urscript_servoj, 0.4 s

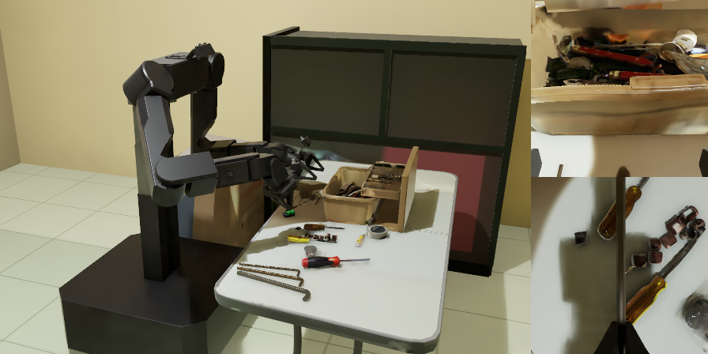R joints -42 40 57 -97 -47 16 64, 444 -145 113, 31 31 -90, 87 -47 14, 5. L joints -5 -5 1 105 5 0 -32, 437 230 98, 92 -1 -38, -1 -100 0, 99. Camera 936 -1734 818, -32 88 -34, 94 34 0
servoj([-0.7247, 0.6968, 1.0024, -1.6925, -0.8127, 0.2797, 1.1199]) # right
rq_move(242) # right
servoj([-0.0902, -0.0909, 0.0249, 1.8258, 0.0912, -0.0084, -0.5585]) # left
rq_move(2) # left

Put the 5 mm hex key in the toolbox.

servoj([-0.8587, 0.5612, 1.0597, -1.5816, -0.7812, 0.4209, 1.1262]) # right
rq_move(254) # right
servoj([-0.0940, -0.0927, 0.0266, 1.8224, 0.0933, -0.0098, -0.5515]) # left
